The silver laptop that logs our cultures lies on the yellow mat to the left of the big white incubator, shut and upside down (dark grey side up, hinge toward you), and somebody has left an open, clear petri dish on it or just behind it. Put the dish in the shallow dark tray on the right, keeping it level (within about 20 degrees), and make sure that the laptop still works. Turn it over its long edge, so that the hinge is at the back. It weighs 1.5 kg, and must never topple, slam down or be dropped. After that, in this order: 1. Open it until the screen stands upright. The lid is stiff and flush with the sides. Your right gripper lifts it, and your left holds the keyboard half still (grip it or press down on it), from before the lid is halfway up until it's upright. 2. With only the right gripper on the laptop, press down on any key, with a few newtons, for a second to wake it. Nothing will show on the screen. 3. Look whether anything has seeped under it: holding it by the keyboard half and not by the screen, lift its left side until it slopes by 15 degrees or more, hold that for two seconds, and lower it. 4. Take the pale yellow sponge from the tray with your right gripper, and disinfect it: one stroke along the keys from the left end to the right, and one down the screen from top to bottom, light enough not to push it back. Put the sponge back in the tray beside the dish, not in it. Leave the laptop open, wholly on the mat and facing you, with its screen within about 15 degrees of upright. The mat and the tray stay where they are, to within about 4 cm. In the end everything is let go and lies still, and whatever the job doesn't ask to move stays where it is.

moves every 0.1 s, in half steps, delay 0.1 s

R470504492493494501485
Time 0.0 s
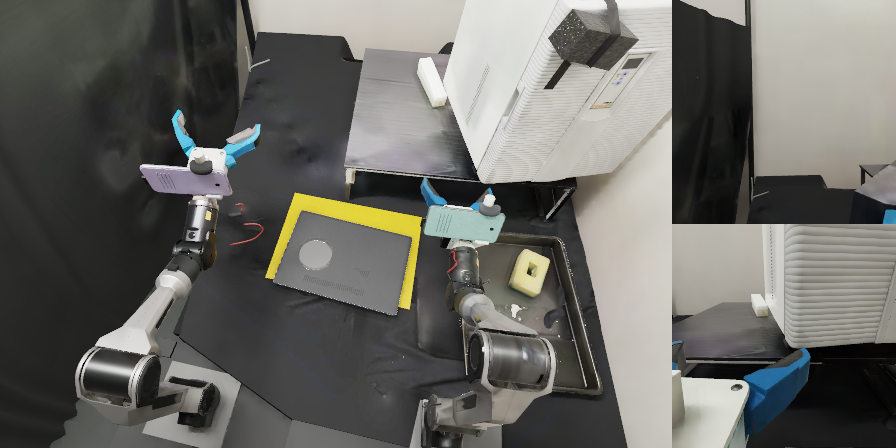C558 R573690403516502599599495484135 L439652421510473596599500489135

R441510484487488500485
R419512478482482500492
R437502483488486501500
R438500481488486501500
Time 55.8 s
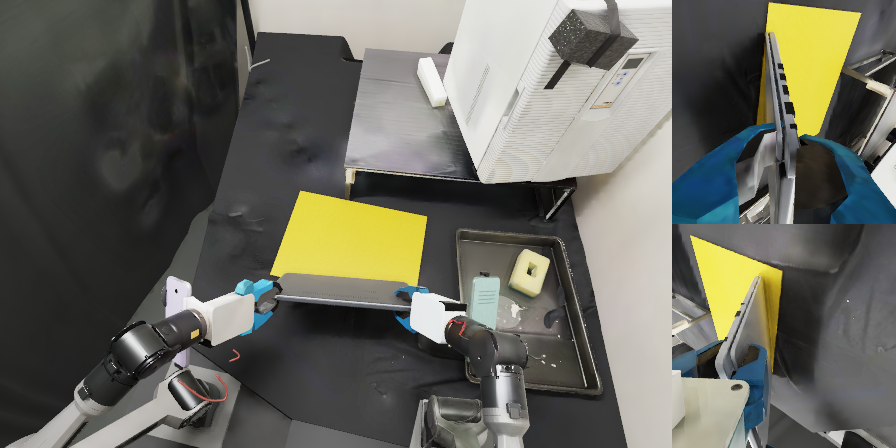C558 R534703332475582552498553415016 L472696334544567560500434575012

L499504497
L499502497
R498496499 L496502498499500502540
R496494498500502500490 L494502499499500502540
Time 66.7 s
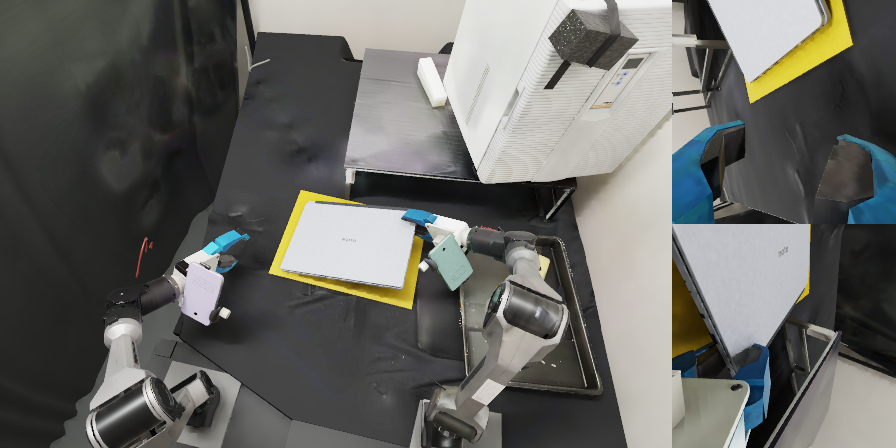C558 R546720395433553552447417517022 L440721376552554566467584457060

R502592465486488484506
R501594462486486484500
R499596462486486484500
R500594460486486484506
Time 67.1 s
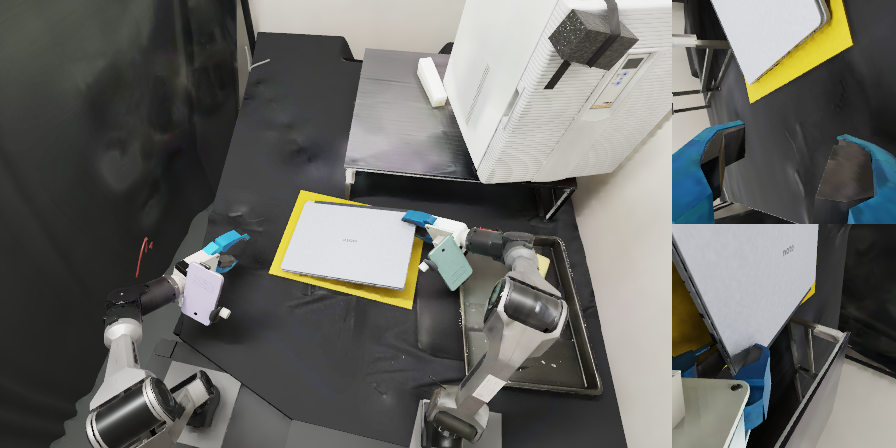C558 R547723396433554551446417517024 L440721376552554566467584457060

R498586459487486485500
R499582457487486485500
R495576455486486487500
R495574455486486487506
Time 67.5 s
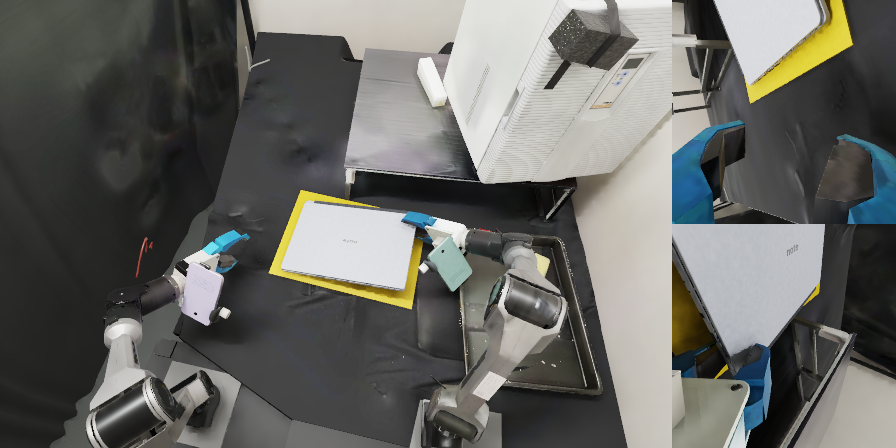C558 R547725397433554551445418516025 L440721376552554566467584457060

R495572455486486487500
R495572455486486487500
R492562458487488489500
R491548460489488490506
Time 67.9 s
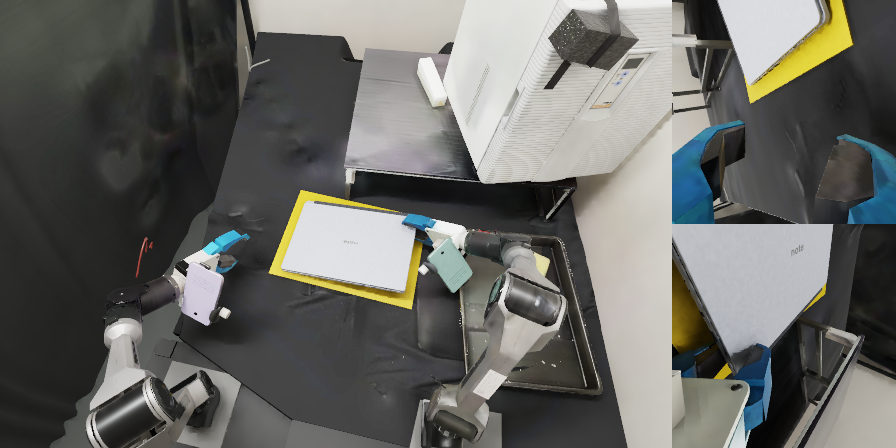C558 R548728396435556550444419517027 L440721376552554566467584457060

R489536463490488493500
R486528469494490495500
R486516475496490498506
R485506481497492501500
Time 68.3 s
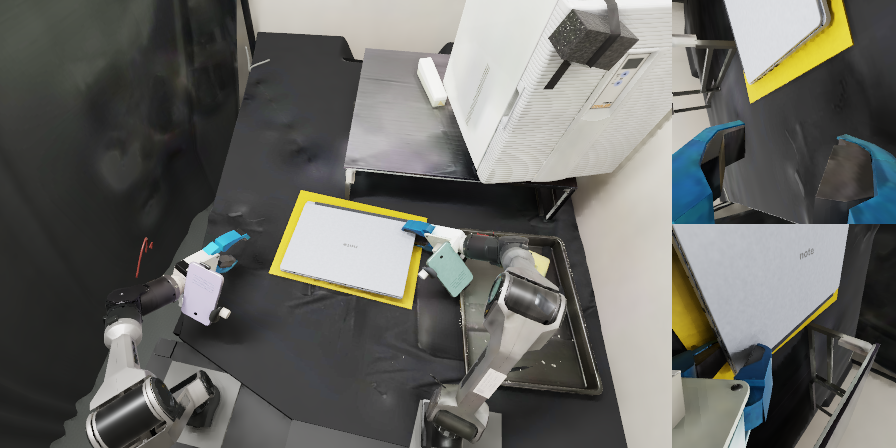C558 R549733394436560548441422520030 L440721376552554566467584457060

R486500488500492500500
R487496491502494501500
R487496491501494503500
R488496492502494501500
R488496492
R488496492
R490496493
R490498493
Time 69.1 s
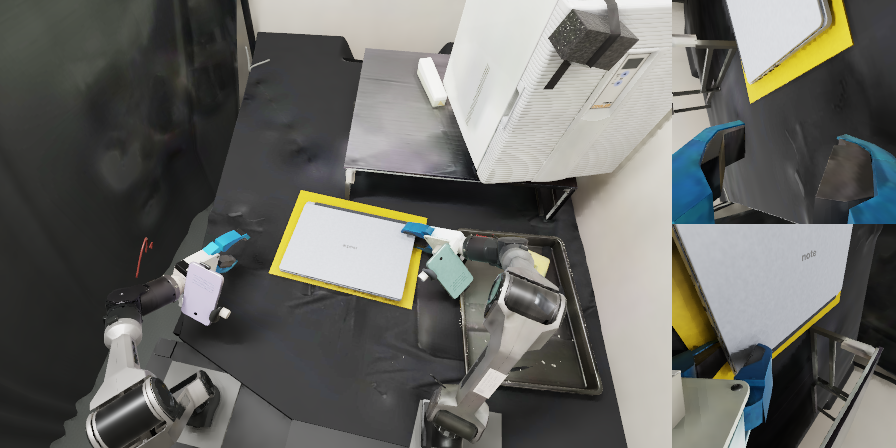C558 R549734393436561547440422519031 L440721376552554566467584457060

R490498493
R493498496
R495498497
R496498500
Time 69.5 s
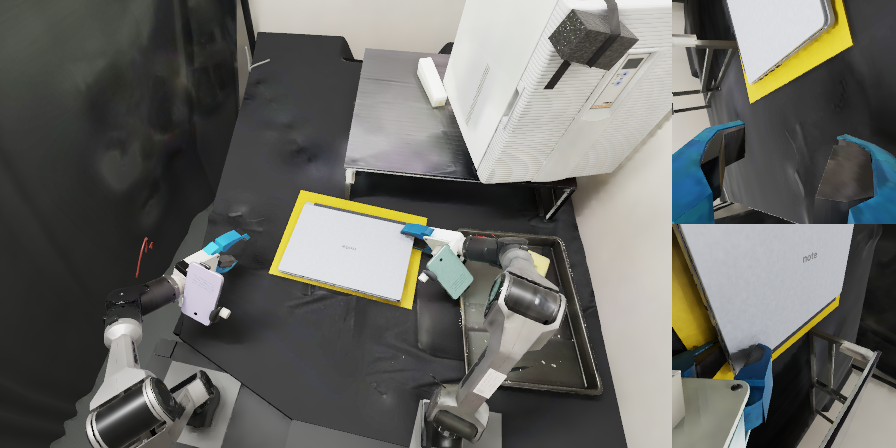C558 R548734392435561546440422518031 L440721376552554566467584457060

R497498501
hold
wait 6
R499496502499500502514 L500500500500500500515
R500494500 L500500500500500500515
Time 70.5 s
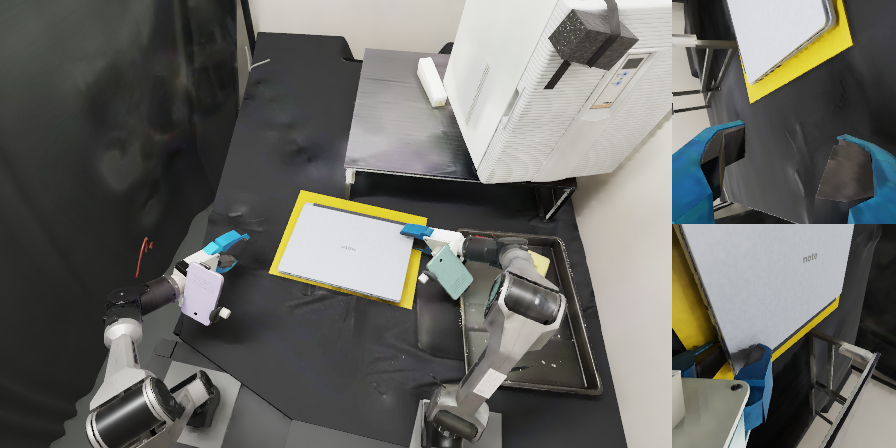C558 R548733392435561545439422517033 L440721376552554566467584457063

R506496501496504503496 L500500500500500500508
R517504502491510505492
R522502504493512505494
R528500507492514507500
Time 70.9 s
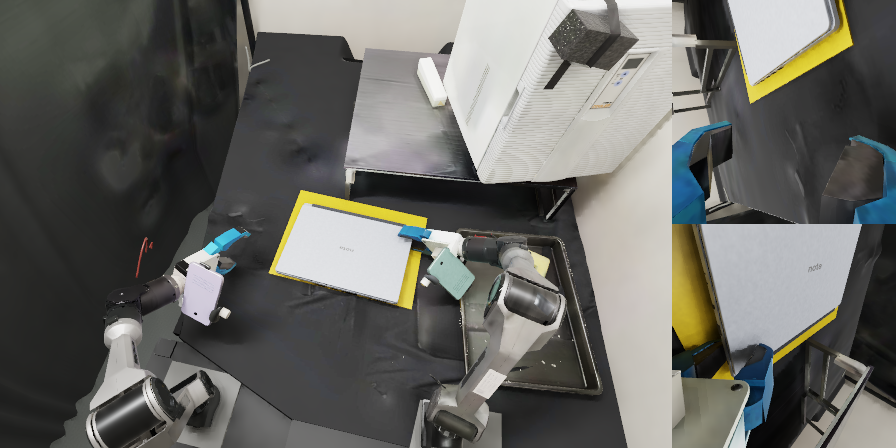C558 R546733390434562542436424511034 L440721376552554566467584457074

R532500507492516507500
R537502507494516508500
R541500511494518508500
R547500514495518506500
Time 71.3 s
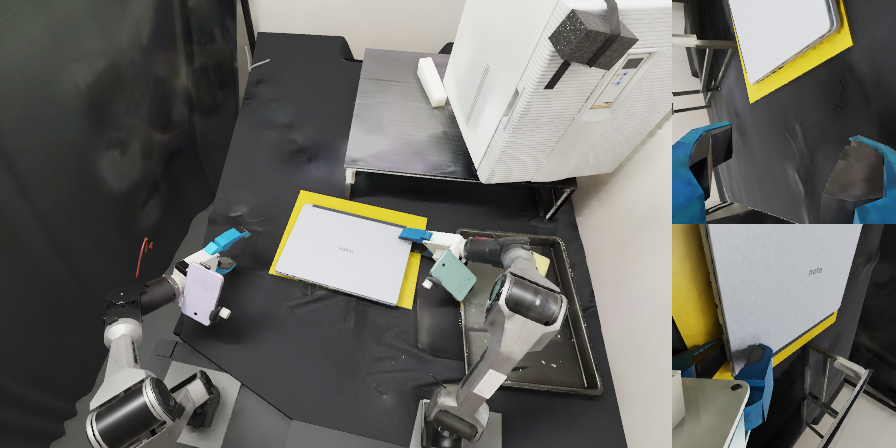C558 R547734388433562541436424510033 L440721376552554566467584457074

R551500514495520506500
R556500517496520505500
R562498519496520505500
R568498520496522505500
